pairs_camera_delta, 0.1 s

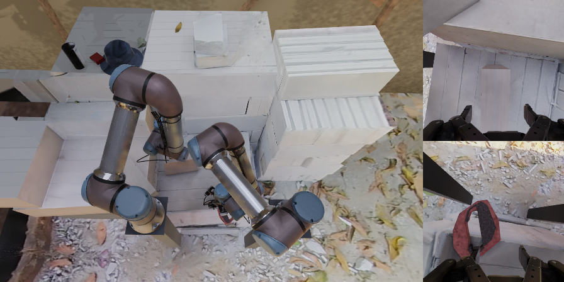R 48 402 1401, -2 50 86, -98 16 -11, 67. L -245 66 1413, 3 50 86, -18 -85 50, 87. Camera 1537, 2 -49 -87

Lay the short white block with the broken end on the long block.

R: position x=+7 y=+4 z=+1 rotation rx=-0.4 ry=+0.8 rz=-0.3 grip=+1 | L: position x=+10 y=+3 z=+7 rotation rx=-0.1 ry=-0.1 rz=+0.5 grip=+1
